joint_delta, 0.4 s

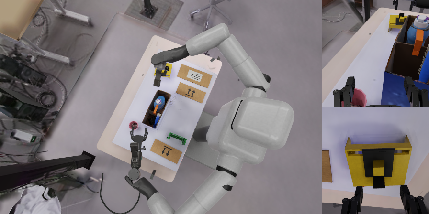R joints 105 24 -135 -73 25 27 62, 503 -254 123, 6 -25 -97, 97 24 0, 55. L joints -69 68 103 -83 -73 -24 -46, 457 189 183, 36 -90 -26, -93 -37 -1, 72. Camera 313 192 1240, 8 -17 -98, -91 -42 0

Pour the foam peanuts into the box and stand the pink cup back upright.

R500500500500500500500501 L607418516646462390545501
